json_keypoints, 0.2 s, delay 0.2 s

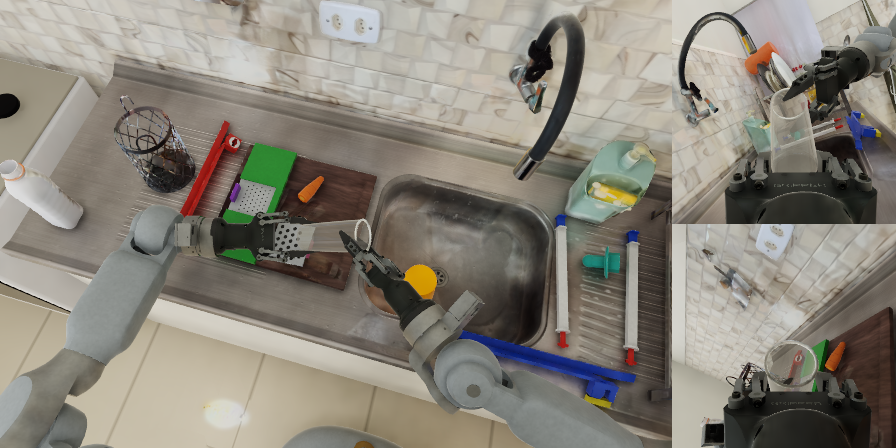R 473 157 296, 63 76 -17, 29 -44 -85, 56. L 472 224 257, 25 -97 1, -89 -23 -38, 50. Camera 173 102 1025, 40 11 -91, 27 -96 0
{"right": {"points": [397.7, 66.1, 317.0, 462.6, 173.3, 328.6, 484.3, 140.2, 263.7]}, "left": {"points": [442.4, 340.6, 255.9, 440.9, 216.2, 243.7, 503.3, 232.4, 270.5]}}

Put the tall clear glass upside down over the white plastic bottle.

{"right": {"points": [397.5, 66.2, 317.3, 458.4, 179.5, 340.9, 488.2, 134.2, 252.0]}, "left": {"points": [442.3, 340.6, 256.0, 459.2, 221.0, 251.5, 484.9, 227.7, 262.6]}}
